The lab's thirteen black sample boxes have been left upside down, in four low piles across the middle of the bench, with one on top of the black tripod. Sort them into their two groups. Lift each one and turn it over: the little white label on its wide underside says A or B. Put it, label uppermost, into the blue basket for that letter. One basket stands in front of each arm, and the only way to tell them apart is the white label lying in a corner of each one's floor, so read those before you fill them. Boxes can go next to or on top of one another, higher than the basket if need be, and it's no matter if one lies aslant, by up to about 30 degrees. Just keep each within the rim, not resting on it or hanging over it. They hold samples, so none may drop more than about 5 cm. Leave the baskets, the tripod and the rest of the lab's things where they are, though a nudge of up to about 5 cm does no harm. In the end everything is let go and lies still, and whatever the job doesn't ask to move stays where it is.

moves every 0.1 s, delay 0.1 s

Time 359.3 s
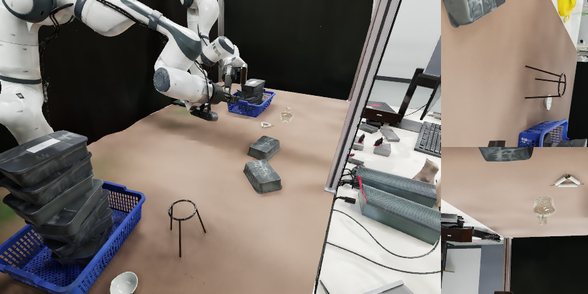C531 R516580476567539563431502573000e370498447 L506593527489545411497411455000e468487657

R491498505503502500500 L498494512497498498500
R492499505502502500500 L499495511497498498500
R492498505 L500496511498499498500
R492498505 L500496511498499498500
R492498504 L499495510
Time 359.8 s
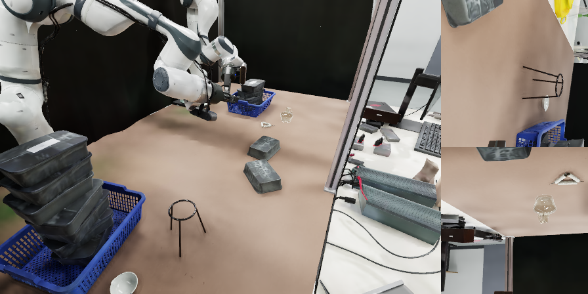C531 R515580477568539562432500574000e369497447 L506593528490544411496410456000e467487659

R494498502 L499495507
R497498500 L498497504
hold
hold
R502501499 L501502498
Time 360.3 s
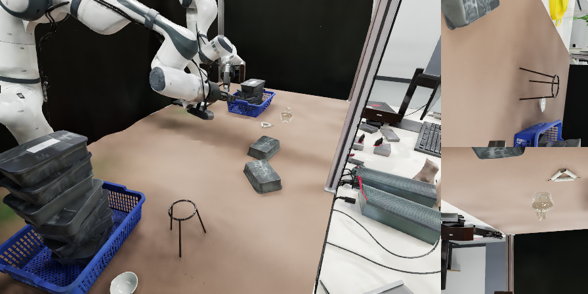C531 R514579477568538562433500574000e368496446 L506591530491543410495410458000e466487662

R502502499 L501502498
R502502500 L501502498
R502502500 L501502498
R502502500 L501502498
R502502500 L501502498
R502502500 L501502498
R502502500 L501502498
R503503499499499499500e503502501 L501502498
R504506499494497498500e506503502 L501502498
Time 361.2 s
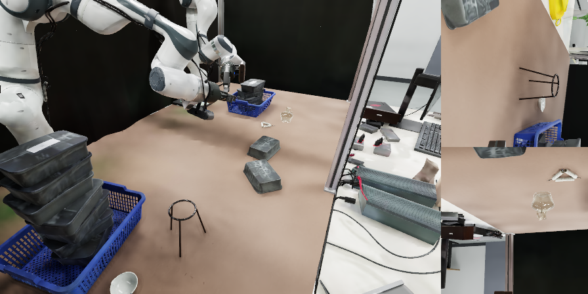C531 R514579477568538562432501574000e368496446 L506591530491543410495409458000e466487662

R507512498488494495500e510506503 L501502498
R511519497480489493500e516509504 L501502498
R516526495472485490500e522513506 L501502498
R523531493465480488500e529518507 L501501497
R529536490460477485500e534522508 L501501498
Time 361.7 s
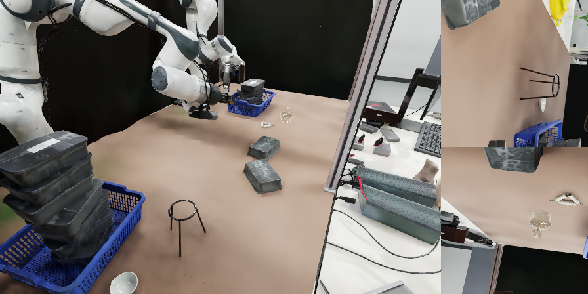C531 R515584476565546561425526561000e371498447 L506591530491543410495410458000e466487661

R534540488456473483500e539526507 L501500498
R537543485453469482500e542530506
R540544482450466481500e544533504
R543544478450464480500e544536502
R545543476450461479500e544539500
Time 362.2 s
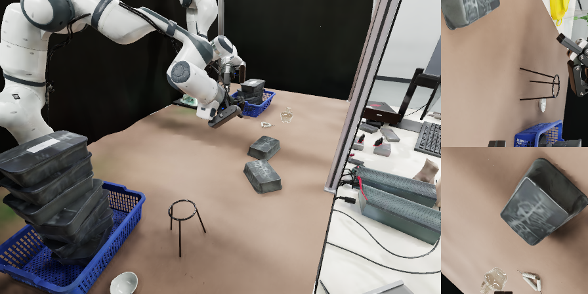C531 R523598470556566551424565500000e382506448 L506592529491543410495410457000e467487660

R547542475450459479500e543541497
R548540473451458479500e542543494
R549537473453458480500e540544492
R548533473456459481500e537544490
R547530474458460482500e534544489
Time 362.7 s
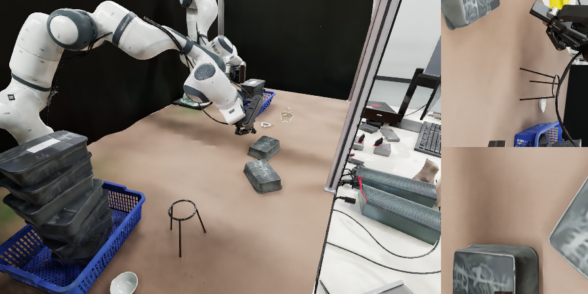C531 R538613460553579532469553421000e395519446 L506592529491543410495410457000e467487660

R545526475461462483500e531543488
R542523477464465485500e528541487
R538520479468468487500e524539487
R534517481472472489500e521536488
R530514483476477490500e518532489
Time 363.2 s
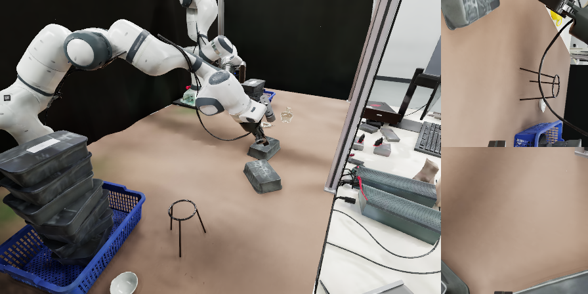C531 R549620452556581520514515402000e403529442 L506592529491543410495410457000e467487660

R525511486481482492500e514527491
R519508491487488495500e511522493
R514506495492493497500e508516495
R511504497496496499500
R509503498497497499500
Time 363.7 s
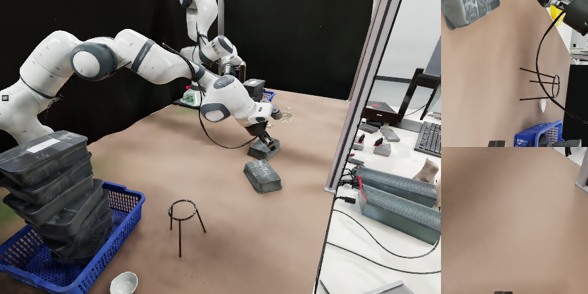C531 R553622450558580517526502404000e405534440 L506592529491543410495410457000e467487660

R507503497
R506504497
R505505497
R504504498
R503503500
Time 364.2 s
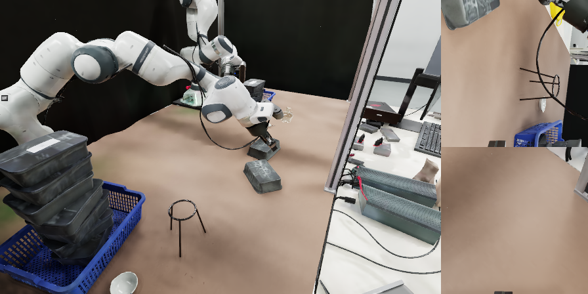C531 R554622449558580517529499404000e406535440 L506592529491543410495410457000e467487660

hold
R499499502
R498499502
R498499501
R498499500
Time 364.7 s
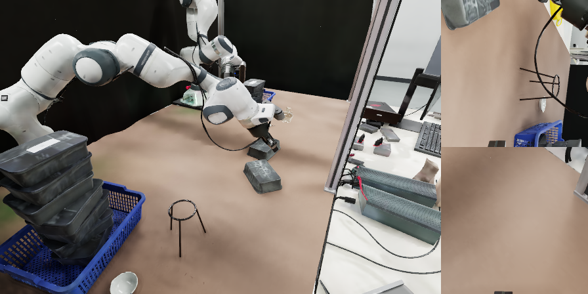C531 R555623449558580517529500404000e407537440 L506592529491543410495410457000e467487660

R498499500
R498499500
R498499500
R498499499
R498499499
R503511501500501499540
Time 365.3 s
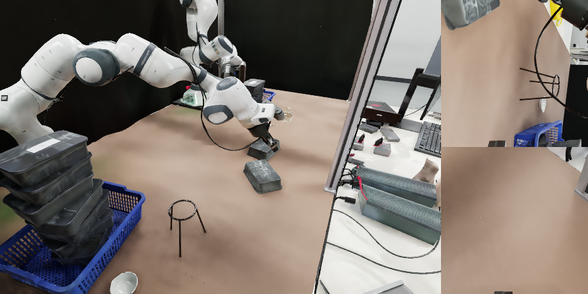C531 R555623449558580517528500404001e407538440 L506592529491543410495410457000e467487660

R508522502501501498540
R513533504501501497540
R519541505501501495540
R523542505501501494540
R525541504502501493540
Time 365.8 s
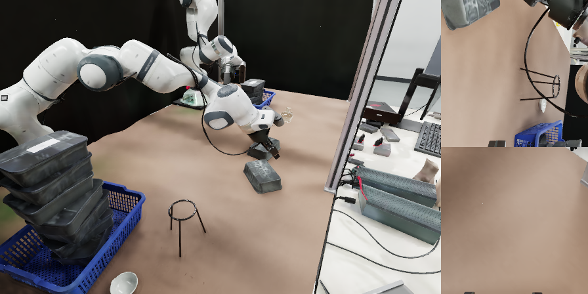C531 R556632450558580517528501404053e409543440 L506592529491543410495410457000e467487660

R523536502501500494535
R521530501501500494522
R519525500500500495509
R517521500500499495500
R515520500500499495500
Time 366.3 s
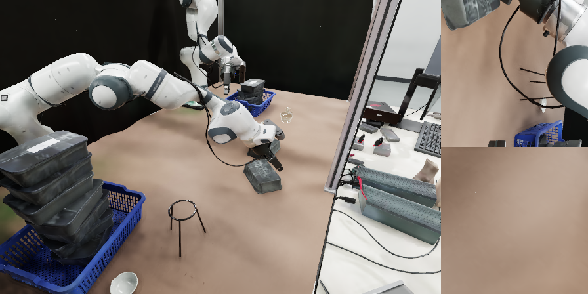C531 R560645451560578518527501404088e412556440 L506592529491543410495410457000e467487660

R513521501500499496500
R505517499500500497500
R497512497
R490507493499503500500
R483504490498506502500
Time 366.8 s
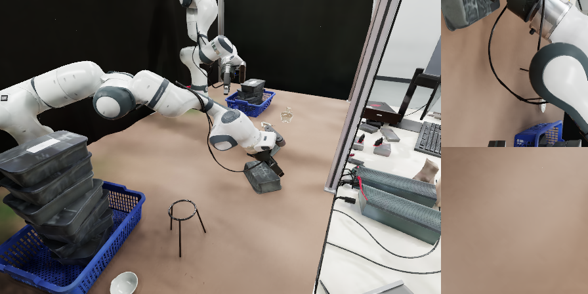C531 R561650451561577517526501403088e413562441 L506591529491543410495410457000e467487661

R476503488498509506500
R469502486497512508500
R464500486497513509500
R460500485498514510500
R457500485498514511500
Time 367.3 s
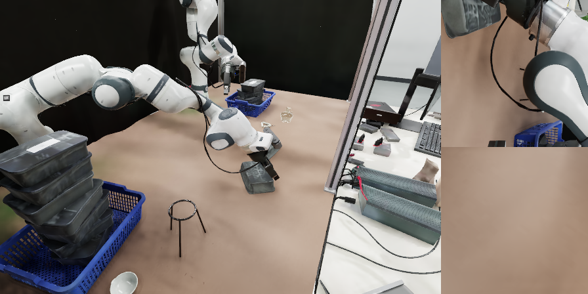C531 R555652447557582508513500401088e412556444 L506591529491543410495410457000e467487661

R455500485499514512500
R454500486500515512500
R454499488500515512500
R454499490501515511500
R454499492501515511500
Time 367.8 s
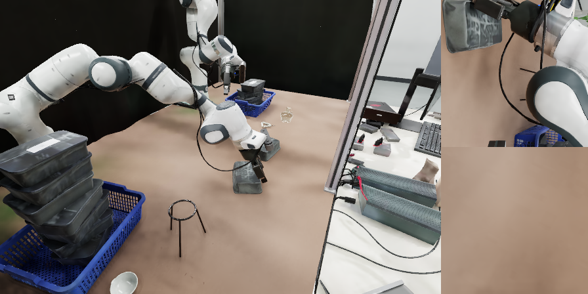C531 R543653443545589498496500400088e409546451 L506591529491543410495410457000e466487661

R454499493502515511500
R454498494502514511500
R455497495502514508500
R456496497501515504500
R455496499501515502500
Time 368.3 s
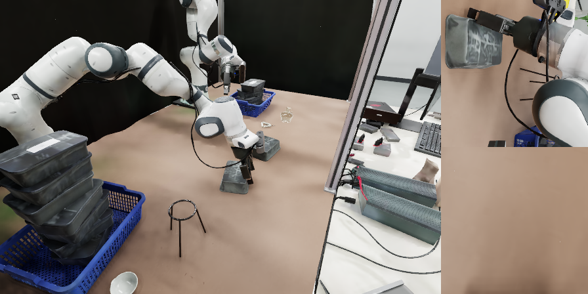C531 R529654441533594491476499403088e405539457 L506591529491543410495410457000e466487661

R454496501501515501500
R465495501501511500500
R467494500501510499500
R471493500502510498500
R472493499502510498500
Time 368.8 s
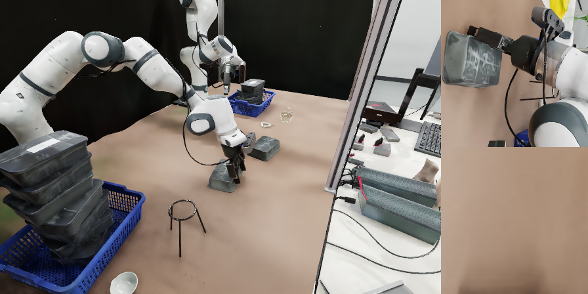C531 R519654442530595486463498407088e400533463 L506591529491543410495410457000e466487661

R477493499501507498500
R479493500501506498500
R481493500501506498500
R482493501502506498500
R482493501502506498500
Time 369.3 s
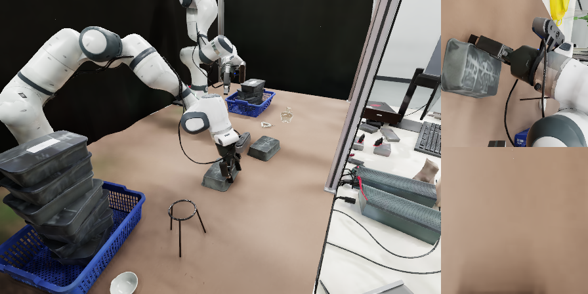C531 R515654442528595484457498410088e398531466 L506591529491543410495410457000e466487661

R482493501502506498500
R482493501501506498500
R485493500501505498500
R488493500501503497500
R491493499501502497500
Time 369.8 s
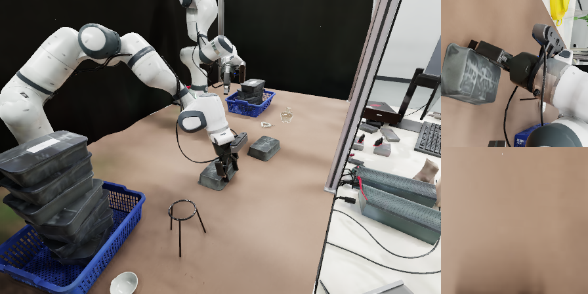C531 R512654443528594483453498412088e396530468 L506591529491543410495410457000e466487661

R492493499502501498500
R492493498502501498500
R493493499502501498500
R493493499
R494495500
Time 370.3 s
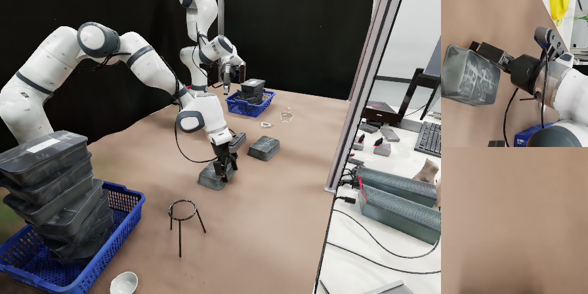C531 R510653443529594483451500413088e395528468 L506591529491543410495410457000e466487661

R497497501
hold
hold
R502501499
R502501499
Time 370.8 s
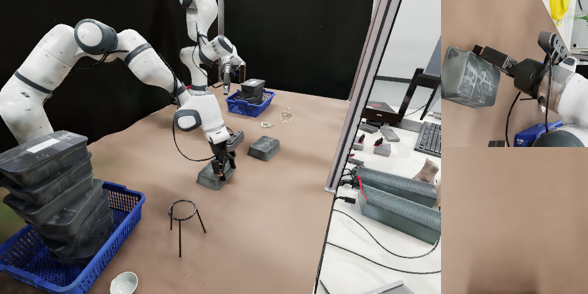C531 R509652443529594484452500412088e394527468 L506591529491543410495410457000e466487661

R502501499
R502501499
R502501499
R502501499
R502501499
R502501499
R508497496500500500460 L509509499501496507540
R514492493500500500460 L517517498503491514540
R515479494500500500460 L525525497504488519540
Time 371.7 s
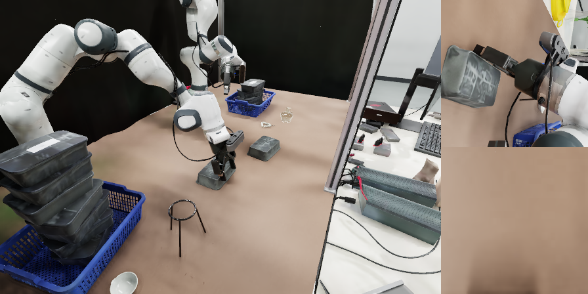C531 R510651442530594484452500412070e394526468 L507592530492543410502410457013e467487660

R513467496500500500460 L531533495505487521540
R511458501501500500460 L532536492505487520540
R507451507502500499460 L533536488505488519540
R503454510502500499465 L529531486504490516537
R503455515504500497481 L530531486503490517524
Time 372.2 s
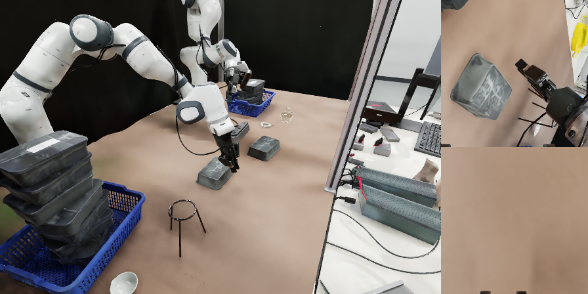C531 R516638441534593485451503413008e392523467 L515600531495547412531417454076e471488655

R504457518505500495493 L532532487503488518512
R500470514504500496500 L527527488502491514500
R502478519507500495500 L529530488503490515500
R505485524510501493500 L531532488503489517500
R509493532514500491500 L534535488503486520500
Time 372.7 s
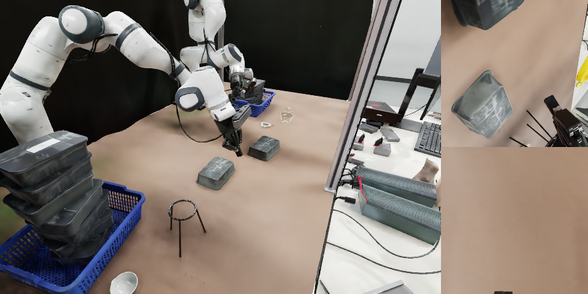C531 R520626448542590492452515414000e389518464 L523608530497550414556429457088e477491646

R512498536516499491500 L537538488503485521500
R513501535518499492500 L537540488503485521500
R515500534519499493500 L537541488503485521500
R517498534520498495500 L537541488503485521500
R521495534521498496500 L537541488502484521500
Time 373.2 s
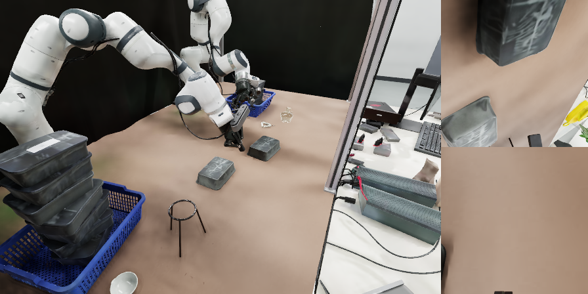C531 R523629460550586510455536418000e391517458 L533617528500554416579448467088e482494638

R523494533521497498500 L537541489502484521500
R524495533521497499500 L537541489502484521500
R524500533521497501500 L537541490502483521500
R526506533521497502500 L537541490502483521500
R527514531520497504500 L536542490502483521500
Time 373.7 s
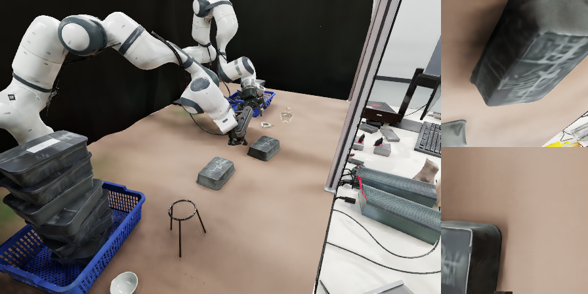C531 R528628472549580535457557430000e396521449 L545628527504557418596475487088e490501629

R527519528519497505500 L534540491502485519500
R525517522515497504500 L528535492502488515500
R523517517512498502500 L523531493502490511500
R520515514509499501500 L519527494502492509500
R517513513508499501500 L515524495501493507500
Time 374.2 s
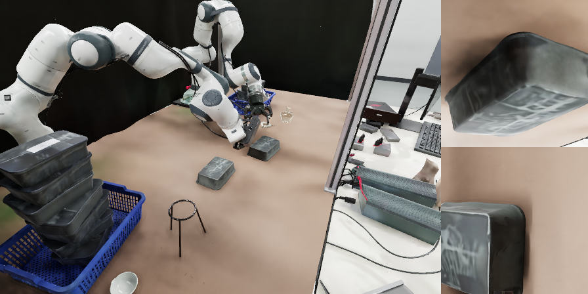C531 R532634477544577547456564437000e402528446 L552635525505559419600491500088e495505625

R515511511507499501500 L513523495501494506500
R514508509507499501500 L512522496501495506500
R513507508507499501500 L512521496501495505500
R513507507507499501500 L512521496501496505500
R513507507506499501500 L512521497501496505500
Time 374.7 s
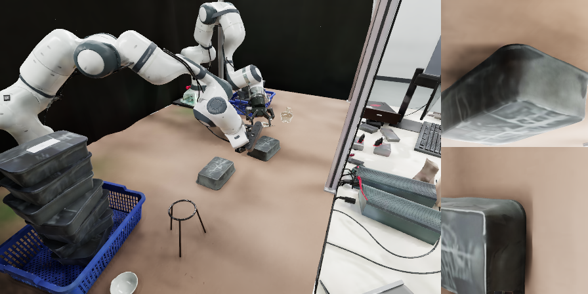C531 R534639480542576551455565439000e405533445 L554637525506560420600498506088e497508623

R512506506506500501500 L511521497501497504500
R511503506505500501500 L509520497501497503500
R510501505505500500500 L507518497
R510499504504500500500 L506517497
R509499504504500500500 L506516497
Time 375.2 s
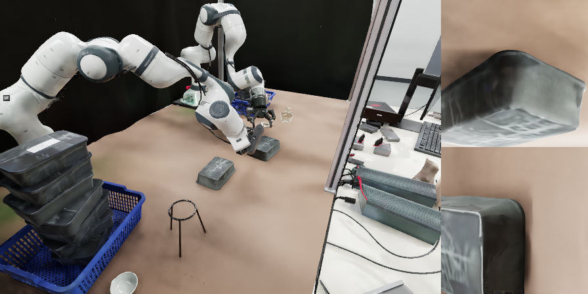C531 R535640481541575552455566440000e406535444 L555638525506560420600500507088e498509622

R508499503504500500500 L506516498
R507500502503500500500 L506515498
R505501501 L505511498
R503501501 L503506498
hold
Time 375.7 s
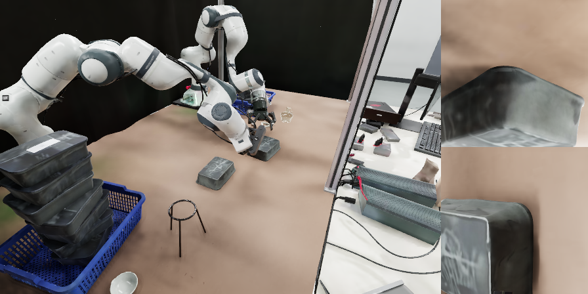C531 R537640481541573555456568442000e407537443 L557643524506561421600502508088e500511621

L499497499
L499495501
L499496501
L499496502
L499496502
L499496502
L499496502
L499496502
L499496502
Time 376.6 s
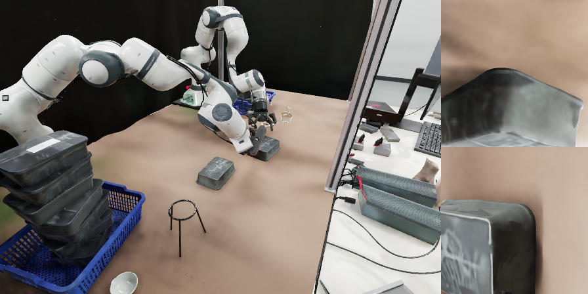C531 R537640482541573555456569442000e407538443 L557642524506561421600501509088e500512620

L498498502
L498499502
L497500502
L498500502
R499500498
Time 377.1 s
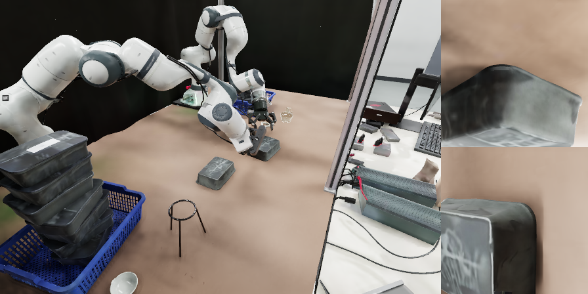C531 R537640482541573555456569442000e407538443 L557642524506561421600501509088e500511621

R499500498
R499500498
hold
hold
hold
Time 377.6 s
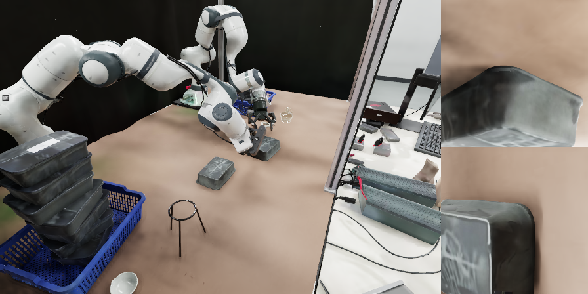C531 R537640481541573554456568442000e407538444 L557642524506561421600501509088e500511621

hold
R501509503 L500511495
R503518506 L501520492
R504525507 L501527490
R506525506 L501528490
R509525505 L504529487
R513522505 L506527486
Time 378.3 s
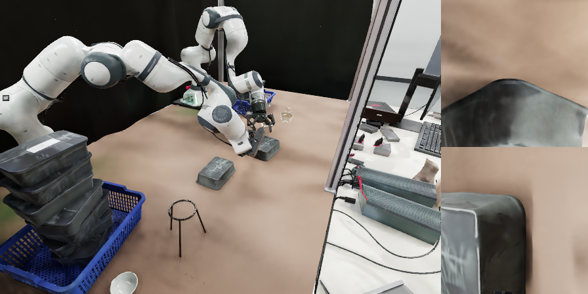C531 R535645483539574554455567441000e408540444 L556646524506561421600501509088e501513619

R515519505 L507525486
R515518505 L506523487
R515517504 L506521487
R514516504 L506520488
R514516504 L505520488
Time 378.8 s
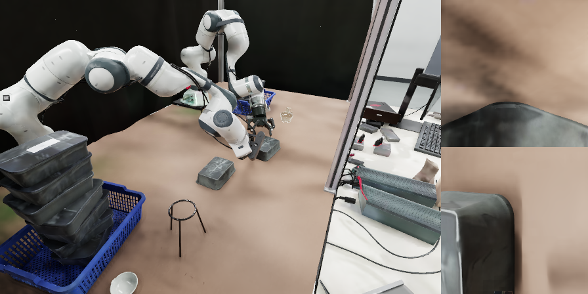C531 R536649484539574554455567441000e409544445 L556651522506561421600501509088e502517616

R514515504 L505520488
R513513503 L505517489
R512510502 L505515491
R511508502 L505512492
R511506502 L504511492
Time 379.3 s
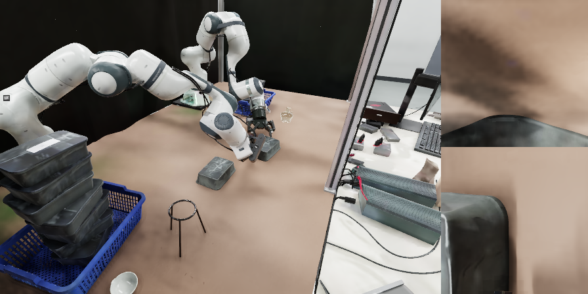C531 R537652485539574554455567441000e410546446 L556653521506561421600501509088e503519615

R510506502 L504510493
R510506502 L504511493
R509506501 L504510494
R507505501 L503508495
R505502501 L502505497
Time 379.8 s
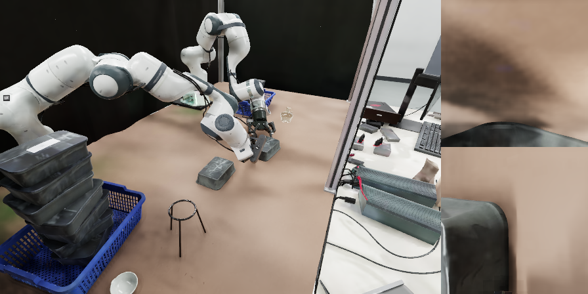C531 R539654485541574554455568441000e410549446 L557656519506561421600501508088e504521614

R503499501 L502501499
R501497500 L501498500
R500497499 L500497501
R498498499 L499497502
R497499499 L499497502
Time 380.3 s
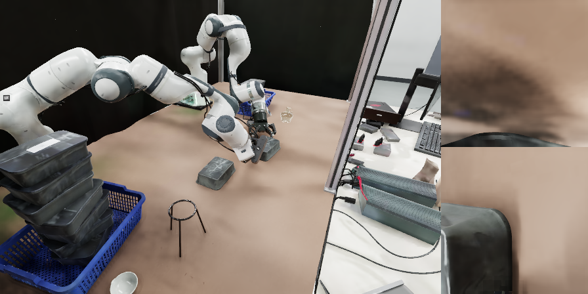C531 R540653486541573554456568442000e411550446 L558656519506561421600501508088e505522613

R497499499 L499497502
R497499500 L499497502
R497499500 L499497502
R497500500 L499497502
R497500500 L499497502
R498500502 L496497498
R500500504 L493497494
R501500506 L489498490
R503500507 L487499487
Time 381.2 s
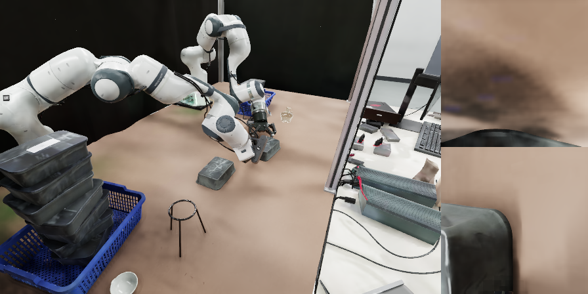C531 R540653486541573554456568442000e411550446 L556656517506560420600501509088e504522613

R505500508 L486500485
R507500509 L487500485
R507499508 L489500487
R507500509 L489500487
R507500509 L489500488
